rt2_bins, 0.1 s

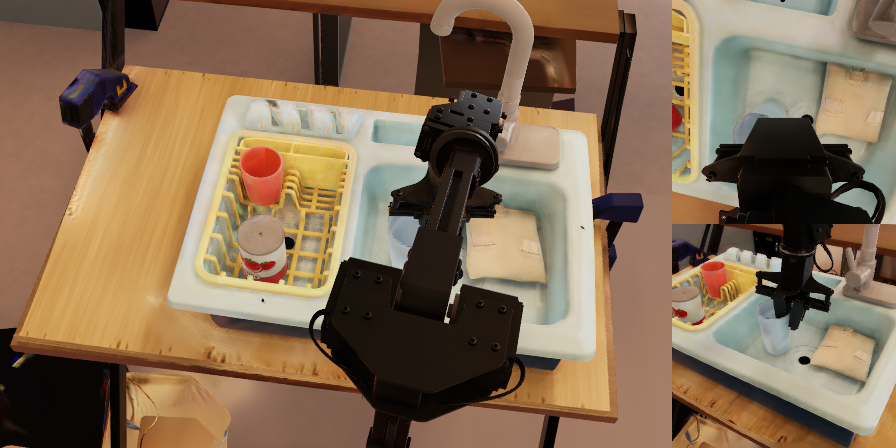R 303 -35 89, -2 10 -99, 16 -98 -10, 6. Camera -160 5 744, 57 7 -82, 12 -99 0

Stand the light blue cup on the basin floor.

0 128 128 128 128 128 128 255
